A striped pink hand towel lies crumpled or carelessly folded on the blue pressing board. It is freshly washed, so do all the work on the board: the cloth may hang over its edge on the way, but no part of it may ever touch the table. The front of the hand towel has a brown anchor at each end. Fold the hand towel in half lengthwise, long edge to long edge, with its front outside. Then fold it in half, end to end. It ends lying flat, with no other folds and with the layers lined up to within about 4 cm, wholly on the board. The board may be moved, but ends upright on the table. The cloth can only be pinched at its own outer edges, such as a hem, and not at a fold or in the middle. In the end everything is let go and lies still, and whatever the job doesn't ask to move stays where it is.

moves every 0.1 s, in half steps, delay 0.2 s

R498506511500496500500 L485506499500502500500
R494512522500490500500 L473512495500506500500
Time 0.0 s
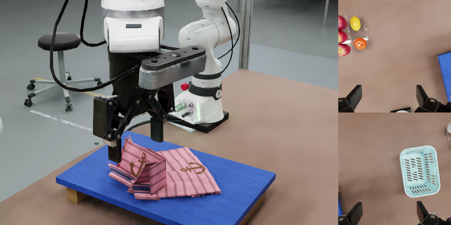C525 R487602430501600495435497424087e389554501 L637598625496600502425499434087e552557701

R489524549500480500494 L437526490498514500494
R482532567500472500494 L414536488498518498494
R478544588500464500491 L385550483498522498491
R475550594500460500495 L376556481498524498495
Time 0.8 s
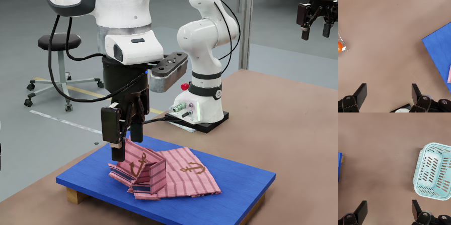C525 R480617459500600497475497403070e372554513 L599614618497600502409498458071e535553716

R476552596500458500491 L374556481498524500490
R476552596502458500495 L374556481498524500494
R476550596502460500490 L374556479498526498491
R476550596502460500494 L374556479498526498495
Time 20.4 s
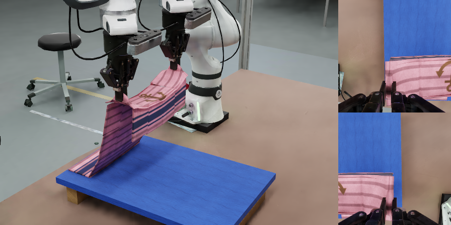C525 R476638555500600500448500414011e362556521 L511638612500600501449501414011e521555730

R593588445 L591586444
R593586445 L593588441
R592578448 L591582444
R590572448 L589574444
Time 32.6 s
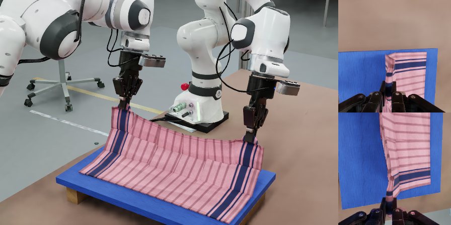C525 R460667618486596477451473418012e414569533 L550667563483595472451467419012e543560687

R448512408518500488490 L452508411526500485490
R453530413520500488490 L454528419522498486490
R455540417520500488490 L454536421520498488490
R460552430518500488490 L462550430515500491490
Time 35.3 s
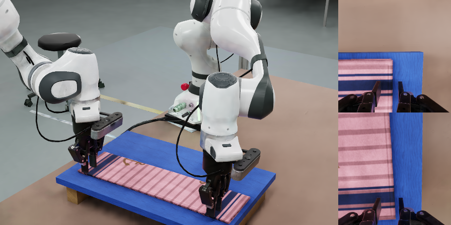C525 R441697581500600500448500414031e368556525 L528698528496600494449493415031e543595647

R497438493 L501454506500506500500
R497422472500500500506 L508454509500522500500
R498418456500500502506 L510460510502534500500
R498418427502500502513 L519478513502552498500
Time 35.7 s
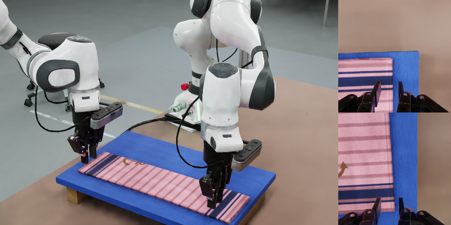C525 R441686579501600499448500414033e356558523 L528689529497600494442493419031e543592648

R497422413502500500509 L523488514501566496500
R497428399502498500516 L523496516501570496500
R499426398500498500510 L525496515501572496500
R501424400500500502517 L525494515501574496500
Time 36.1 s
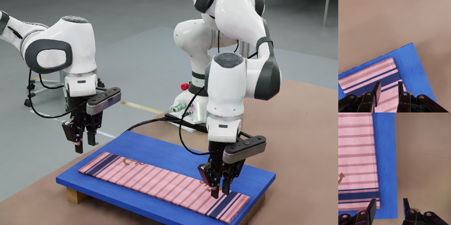C525 R442667559501600500448500415053e336565516 L534686532497600497409496459031e547590650

R501424400500498502510 L526494517502574498500
R501424400500498500517 L526496517502574498500
R501424398500500500509 L525496515502574498500
R499432411500498500515 L521496514502566498500
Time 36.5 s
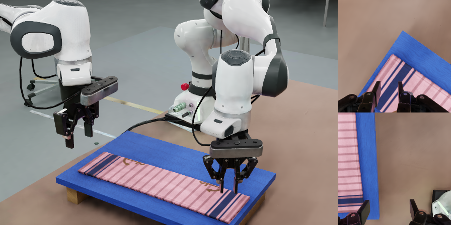C525 R443652538501600500448500415073e326571514 L539685535499600499401499515031e551588652

R499442423500498502507 L519494513502558500500
R500462449500498500508 L514496510502538500500
R500474467 L507498507502522500500
R498490490 L501500504500512498500
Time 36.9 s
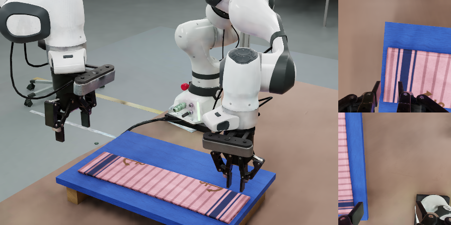C525 R443641524500600500448500415085e323574515 L543685537499600501412499547031e553588653

R496496499
hold
hold
hold
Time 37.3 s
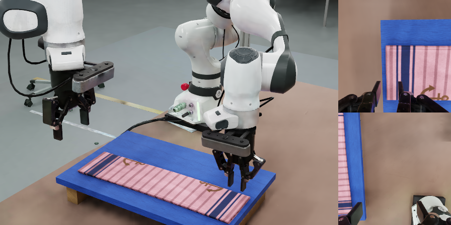C525 R443640522500600500448500414087e323574515 L543685537500600501414500552031e554587654

hold
hold
hold
hold
hold
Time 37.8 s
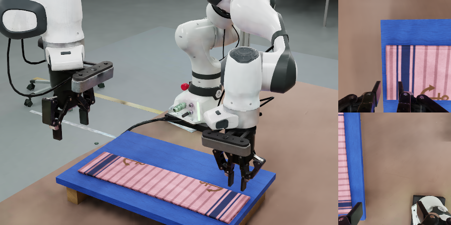C525 R443640523501600500449500414087e323574515 L543685537500600501414500552031e554587654

hold
L502508498
L502518498
L504536497
L505550495
L505556495500502500500
L503554495
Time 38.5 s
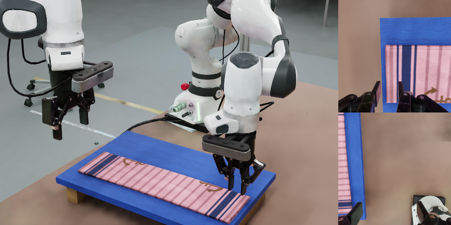C525 R443640523501600500449500414087e323574515 L543692537500600501415500552031e555590652

L501540496
L501530496
L502518498
L502514498
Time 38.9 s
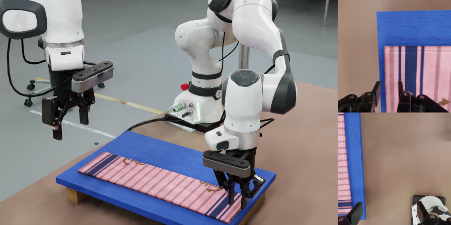C525 R443640523501600500449500414087e323574515 L544700537500600501415499553031e556593651

L502508498
L502506498
L500506498500500500468
L500506498500500500468
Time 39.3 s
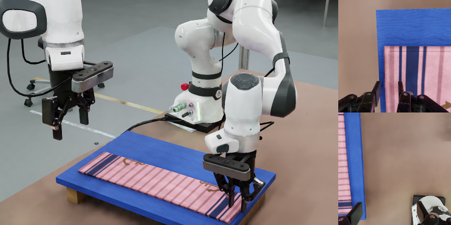C525 R443640523501600500449500414087e323574515 L544701537500600501415500553030e556593650

L500506498500500500472
L500508502502500500482
L500508502502500500488
L500506502500500500488
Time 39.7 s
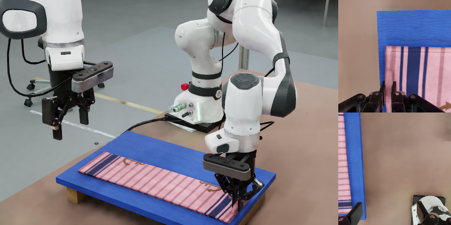C525 R443640523501600500449500414087e323574515 L544701536500600500415500553012e556593650

L500506500500500500488
L500506500
L500506500
L500506500
L500506500
L500506502
L500506500
L500506500
L500506500
L498494502
L496484503
L491452506500498500490
L485422509
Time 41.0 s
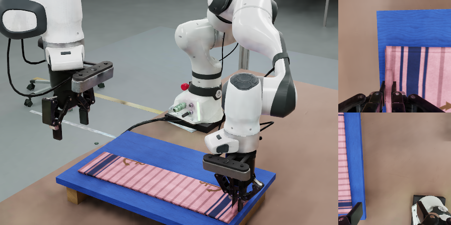C525 R443640523501600500449500414087e323574515 L543699537500600500415500552012e555591652

L473398519500496498490
L462394526497496496490
L445394533495498493490
L439392540494500491490
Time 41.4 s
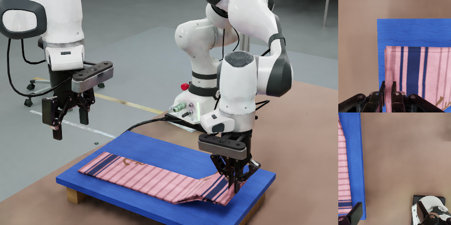C525 R443640523501600500449500414087e323574515 L539682539502600499414502551012e551583657

L427400547493500487490
L424408547491498483490
L413424554487500476490
L407434559485500472490
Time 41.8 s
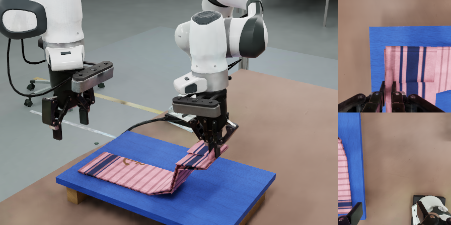C525 R443640523501600500449500414087e323574515 L524661548511599494414513550012e543571668

L402446562482500469490
L405454559479500467490
L402474560479498465490
L400488562479498465490
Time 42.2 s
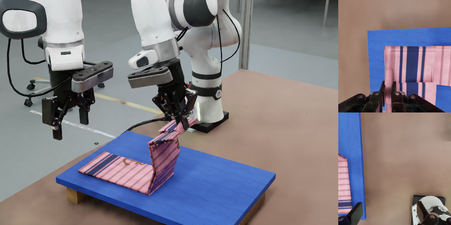C525 R443640523501600500449500414087e323574515 L503649560532593481420537547012e531563679

L398510560479498465490
L397520559479500465490
L399534556479500465490
L402536553479498467490
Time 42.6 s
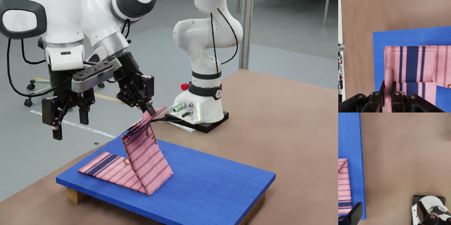C525 R443640523501600500449500414087e323574515 L478652576557575467436566539012e519565680

L411546548482498469490
L419556542483498473490
L426568537483498475490
L431568534485498476490
